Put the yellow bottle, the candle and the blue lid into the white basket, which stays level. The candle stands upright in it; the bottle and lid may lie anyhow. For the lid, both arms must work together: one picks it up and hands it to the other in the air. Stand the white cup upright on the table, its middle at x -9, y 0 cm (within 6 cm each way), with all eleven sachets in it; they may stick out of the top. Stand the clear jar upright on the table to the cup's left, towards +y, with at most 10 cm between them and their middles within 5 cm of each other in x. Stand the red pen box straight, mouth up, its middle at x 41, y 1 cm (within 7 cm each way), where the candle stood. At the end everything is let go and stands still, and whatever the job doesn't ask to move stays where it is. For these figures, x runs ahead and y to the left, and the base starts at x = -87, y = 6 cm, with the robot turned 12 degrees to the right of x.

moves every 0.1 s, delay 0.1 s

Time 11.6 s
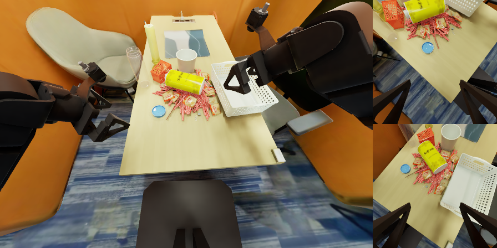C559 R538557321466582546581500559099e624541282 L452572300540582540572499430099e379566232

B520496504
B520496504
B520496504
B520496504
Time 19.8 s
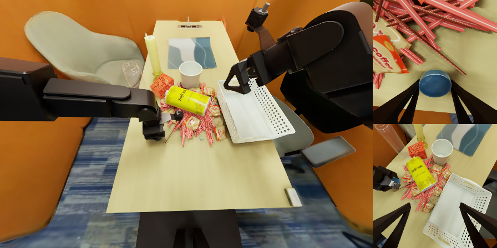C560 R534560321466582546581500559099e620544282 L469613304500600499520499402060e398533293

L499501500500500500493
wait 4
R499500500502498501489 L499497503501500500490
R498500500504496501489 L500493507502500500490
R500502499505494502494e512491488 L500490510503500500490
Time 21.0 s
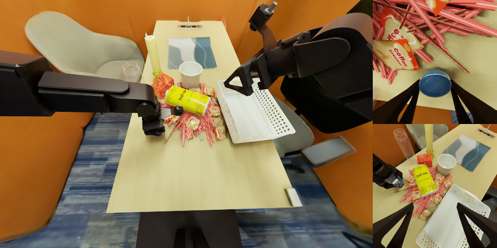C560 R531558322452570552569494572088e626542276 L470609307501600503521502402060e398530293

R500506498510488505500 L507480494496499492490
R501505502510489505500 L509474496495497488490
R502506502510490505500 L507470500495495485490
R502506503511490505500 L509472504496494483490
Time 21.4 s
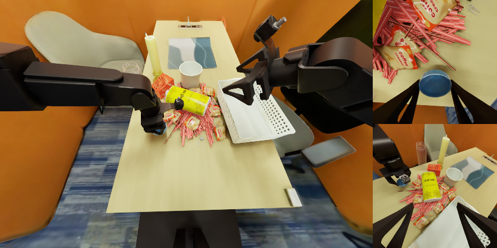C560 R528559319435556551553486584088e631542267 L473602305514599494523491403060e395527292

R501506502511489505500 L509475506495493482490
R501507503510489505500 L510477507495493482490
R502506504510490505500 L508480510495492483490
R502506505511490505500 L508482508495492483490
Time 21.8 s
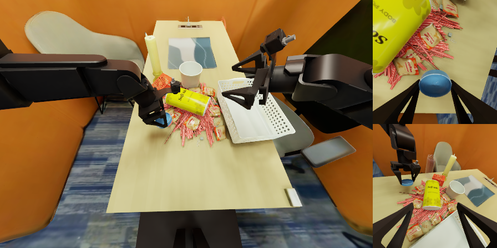C560 R526559318419538544535472589088e634543262 L480591308542590490526477406060e389526286

R502506504511489505500 L508484506494492482490
R500507504510489505500 L508483506493493482490
R499506505510490504500e496514501 L507483508494492483490
R494505504511489505500e493517505 L508483508494492483490
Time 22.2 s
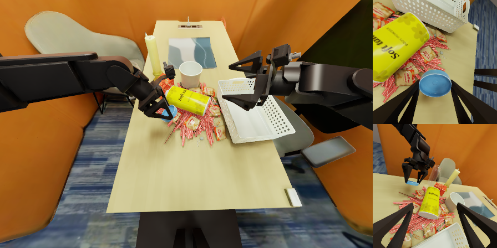C560 R525560318409526533521458588088e633545262 L486584310565575488526463411060e386529283

R488503504511488507500 L507482506493493482490e492516489
R485503503510487507500 L507483507494493482490e493518489
R484502504511487506500 L507483508494492482490
R482501504511488506500 L507483507493492483490
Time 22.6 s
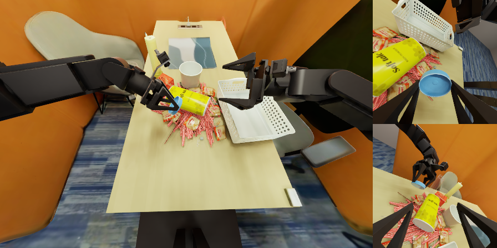C560 R521560317403514519509445583088e631549265 L490577312582557489522451415060e385534281

R480499504511488507500 L508483507493493483490
R482499504510489506500 L508483506494493482490
R485498505509491505500 L509483506494493482490
R492496505505496502500 L506490502495497490490
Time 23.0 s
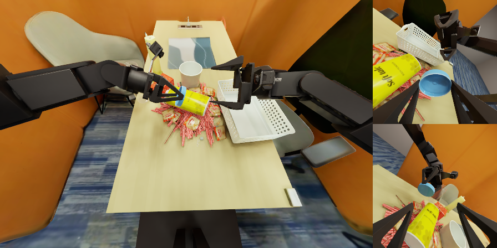C560 R513561317400502502500432574088e625555271 L495568315595530495515439422060e384539279

R494497504503498501500 L505492503496497491490
R495497502503497502500 L508487504496496488490
R493498502503497502500 L510489501496497488490
R494498502 L508493499497499493490
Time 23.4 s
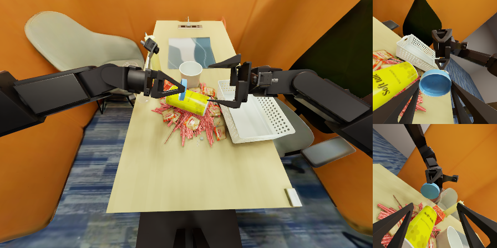C560 R512561317400501499499430572088e623556273 L496565317598519499511435425060e385542278

R497498502 L507493499497500494490
R498498502 L506492501497499493490e503512499
R498498503 L507492501497498492490e504515499
R498498502 L507493499497499493490
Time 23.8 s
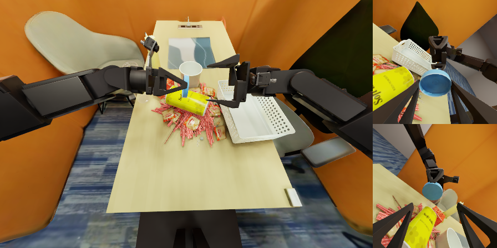C560 R512560318400500498498429571088e622557274 L498562317600509501507432427060e386545278

R498499501 L507492499498499493490
L507491500498499493490
L505496499498500495490
L504498499498500497490
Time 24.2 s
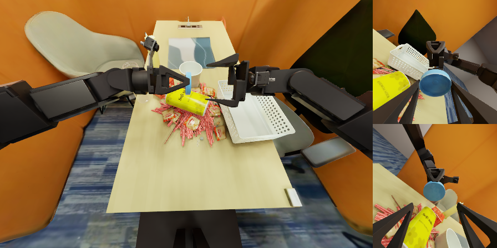C560 R511560318400500498498429571088e622557274 L500560318600502502503430428060e386547278

L502499499
L503498498
L503498498
L503498498
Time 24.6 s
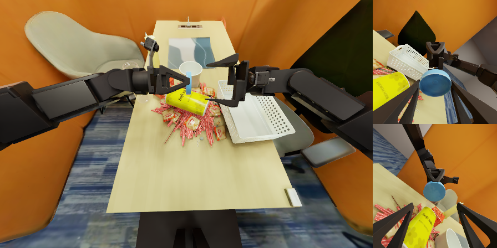C560 R511560318400500498498429571088e622557274 L500560318600501503503430429060e387548278

L502498498
L501498499
L501498499
hold
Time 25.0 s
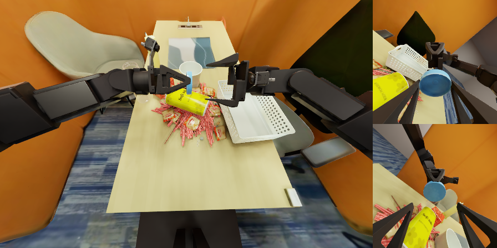C560 R511560318400500498498429571088e621557275 L500560318600500503502429430060e387548278

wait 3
R496499499
R492499499
R485498497
R481497496
R480496495
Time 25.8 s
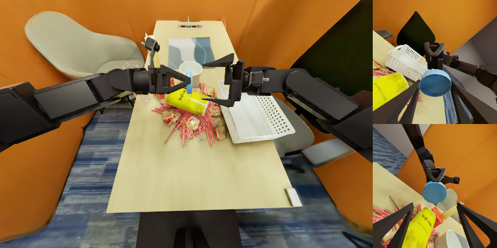C560 R508561318400501499499429571088e619558276 L500560318600500503502429430060e387549278

R482495495
R486496495
R489496495
R491497495
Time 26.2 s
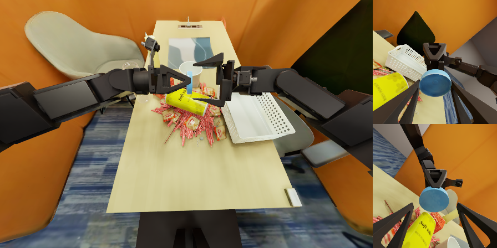C560 R502560318400501499499429571088e615560279 L500560318600500502502429430060e387549278

R491497495
R491497496
R492497496
R494497497
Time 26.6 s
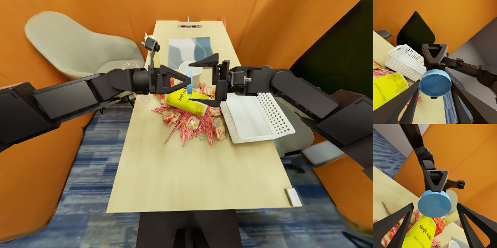C560 R499560318400500498498429571088e614561281 L500560318600500502502429430060e387549278

R495498497
R497498497499499500464
R498498497499499500464
R499498498500499500478
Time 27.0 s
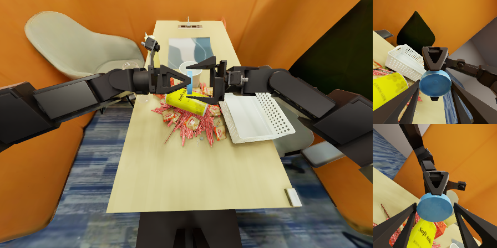C560 R497560317400501497498430571062e612562282 L500559318600500503502429430059e387549278

R500498498500500500491
R499498498500500500491
R500498498500500500491
R500498498
R500498498
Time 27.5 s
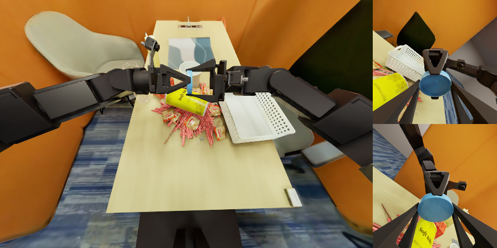C560 R497560317400501498498430571062e612562282 L500559318600500503502429430059e387549278

R500498498
R500498498
R500498498
R500498499
R500498499
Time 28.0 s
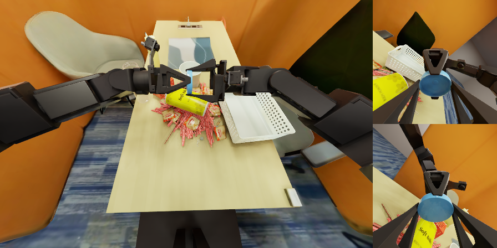C560 R497560317400501498498429571062e613562282 L500559318600500503502429430059e387549278

L500500500500500501523
L500500500500500501523
L499499499501500500517
R501501502 L499499500
